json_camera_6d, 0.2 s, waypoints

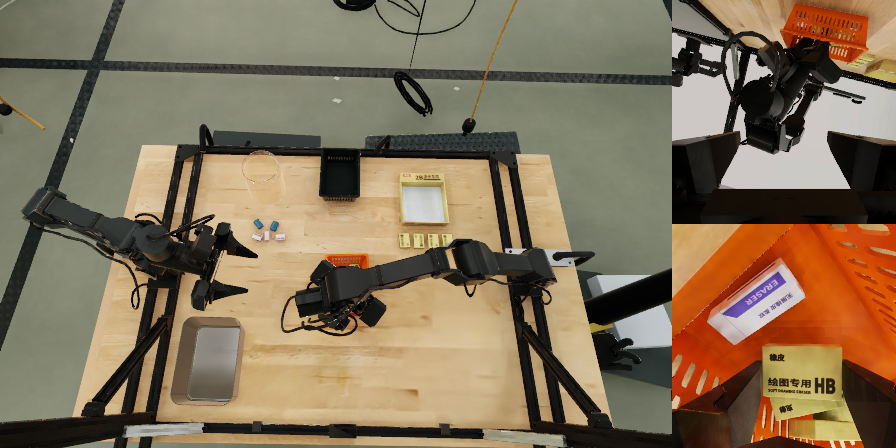R 34 169 997, 8 14 99, -79 -59 14, 40. L -185 102 836, 96 24 12, 12 -78 62, 80. Camera 1009, 0 -40 -92
{"right": {"position": [0.034, 0.169, 0.997], "rotation": [-0.604, 0.794, -0.065, -0.793, -0.592, 0.144], "gripper": 0.040}, "left": {"position": [-0.185, 0.102, 0.836], "rotation": [-0.245, 0.580, 0.777, 0.115, -0.778, 0.617], "gripper": 0.080}}

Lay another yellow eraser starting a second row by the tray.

{"right": {"position": [0.029, 0.170, 0.993], "rotation": [-0.604, 0.794, -0.063, -0.793, -0.591, 0.145], "gripper": 0.000}, "left": {"position": [-0.185, 0.102, 0.836], "rotation": [-0.245, 0.580, 0.777, 0.116, -0.778, 0.617], "gripper": 0.080}}
